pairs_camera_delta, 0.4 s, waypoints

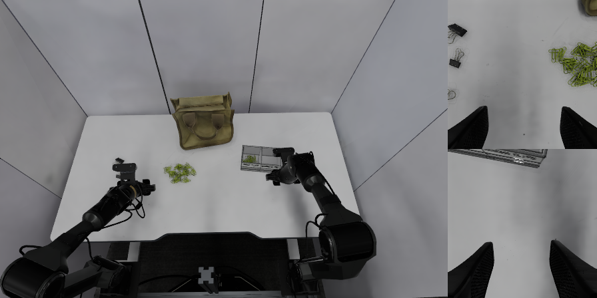R 212 111 960, -3 32 95, 100 -7 5, 47. L -304 126 945, -4 -8 100, 100 -6 4, 59. Camera 1030, 0 -51 -86

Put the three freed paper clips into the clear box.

R: position x=+11 y=+7 z=-12 rotation rx=+2.0 ry=-0.1 rz=-1.7 grip=+13 | L: position x=+0 y=+0 z=+0 grip=+1
